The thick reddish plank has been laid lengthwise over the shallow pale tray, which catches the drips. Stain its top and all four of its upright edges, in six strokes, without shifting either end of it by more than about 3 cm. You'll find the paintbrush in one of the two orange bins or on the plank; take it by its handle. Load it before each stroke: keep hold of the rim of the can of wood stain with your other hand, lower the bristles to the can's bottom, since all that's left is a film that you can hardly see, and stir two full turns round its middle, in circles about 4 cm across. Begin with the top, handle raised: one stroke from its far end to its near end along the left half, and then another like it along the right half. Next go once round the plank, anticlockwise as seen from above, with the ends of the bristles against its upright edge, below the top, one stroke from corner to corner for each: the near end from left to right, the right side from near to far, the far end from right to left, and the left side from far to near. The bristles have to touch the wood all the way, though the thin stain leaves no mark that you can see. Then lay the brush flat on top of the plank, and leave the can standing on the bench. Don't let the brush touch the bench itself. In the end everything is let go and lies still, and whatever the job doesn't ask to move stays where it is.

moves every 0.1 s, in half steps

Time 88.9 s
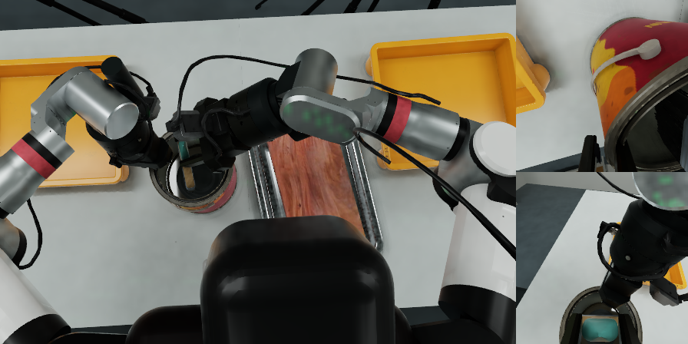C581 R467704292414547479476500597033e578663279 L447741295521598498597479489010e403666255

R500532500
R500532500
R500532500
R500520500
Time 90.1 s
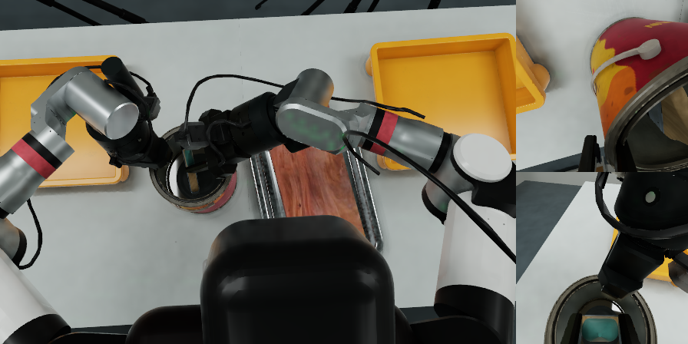C581 R467720292414547479476500597033e576671276 L447741295521598498597479489010e403666255

R500520500
R500524502
R500532500
R500532498
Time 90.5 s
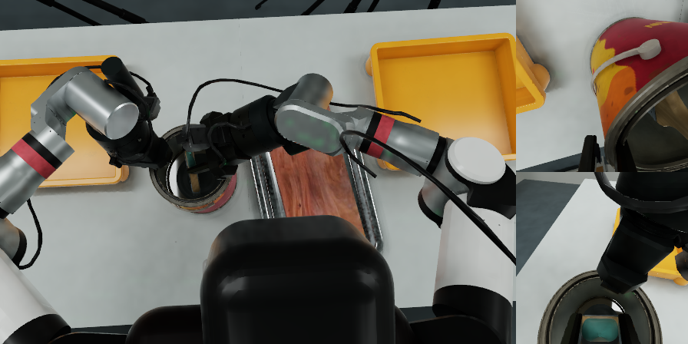C581 R467725293414547479476500597033e575674275 L447741295521598498597479489010e403666255

R500530498
R500530498
R500530498
R500520498
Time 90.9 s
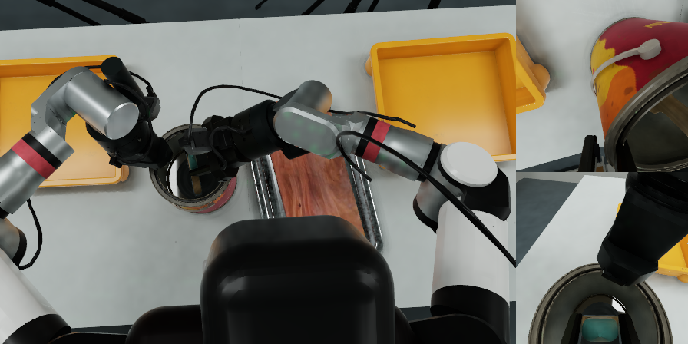C581 R467731293414547479476500597033e574676274 L447741295521598498597479489010e403666255

R508516501500500496490
R516518503502500494490
R522522505503500492490
R522520505501500492490
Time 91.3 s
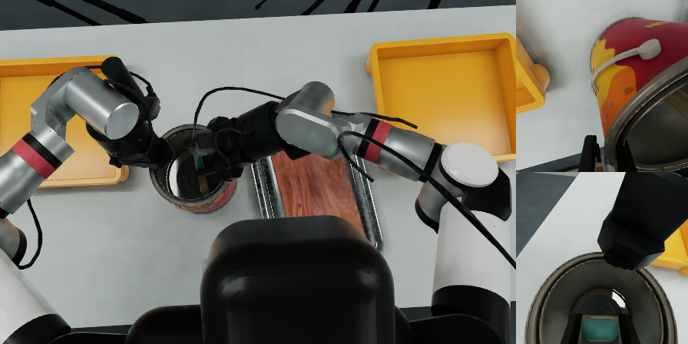C581 R470734293416550480476500597033e574677274 L447741295521598498597479489010e403666255

R522522505501500492490
R516514507502500494490
R508510503
R502508500
